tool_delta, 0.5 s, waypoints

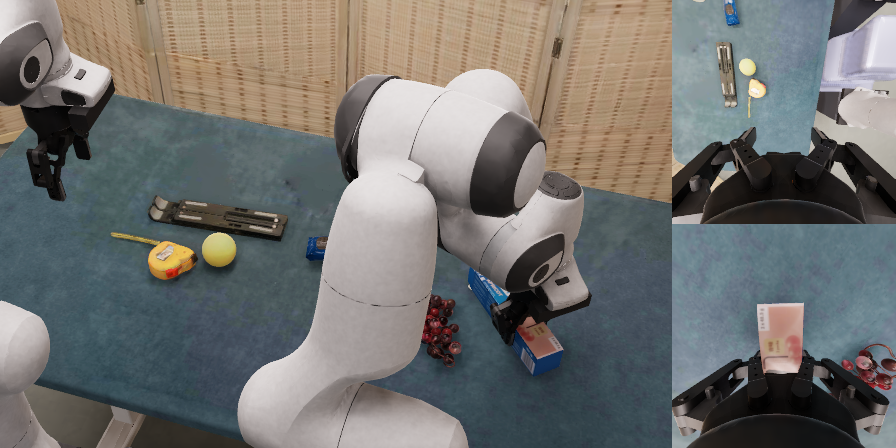R 309 1171 883, 1 100 -2, -93 0 -38, 47. L -389 885 953, 2 100 -2, -21 -2 -98, 85. Camera 1194, 0 72 69, 100 0 0

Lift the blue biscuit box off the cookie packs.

R495499502500498499461
